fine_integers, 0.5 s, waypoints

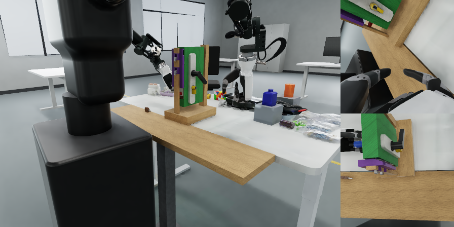R 405 -236 167, -18 77 -61, 57 -42 -70, 20, tips -3 116 203, -4 157 209, -13 120 143, -34 125 145, -52 130 146. L 476 82 166, 13 -99 0, 31 4 -95, 36, tips 11 107 207, 12 163 212, 20 120 144, 41 126 145, 59 131 145. Camera -231 -769 348, 55 78 -30, 81 -58 -1
40511,-23553,16667,-20901,-7730,-1361,2001,-314,11566,20312,-386,15657,20874,-1274,12022,14334,-3385,12469,14472,-5184,13038,14608,47608,8248,16605,1884,20148,-19717,3626,1053,10664,20688,1227,16332,21203,2025,11964,14403,4060,12557,14503,5851,13077,14548

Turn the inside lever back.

40518,-23532,16672,-20873,-7719,-1405,2563,-317,11642,20292,-384,15587,20842,-1274,12022,14334,-3384,12470,14470,-5184,13038,14608,48457,8337,19013,2922,19600,-18934,3968,1060,10835,20661,1227,16300,21193,2023,11966,14396,4060,12558,14503,5851,13077,14548
